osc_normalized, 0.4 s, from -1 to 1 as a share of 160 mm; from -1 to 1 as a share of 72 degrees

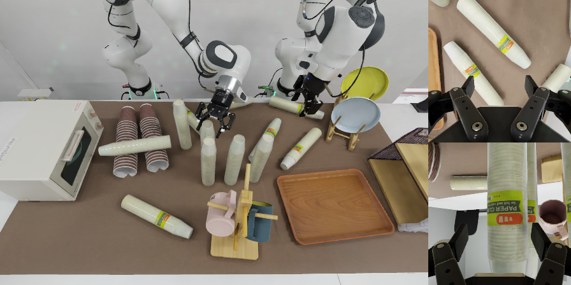R 492 -44 193, 78 -40 -47, 46 89 1, 76. L 395 303 228, -8 -10 -99, -98 -16 9, 77. Camera 976 -44 797, -59 3 -81, 2 100 2

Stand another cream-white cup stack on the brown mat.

[-0.200, 0.072, 0.447, 0.093, 0.070, -0.026, -0.74, 0.053, -0.298, -0.488, 0.071, -0.012, 0.348, -0.75]
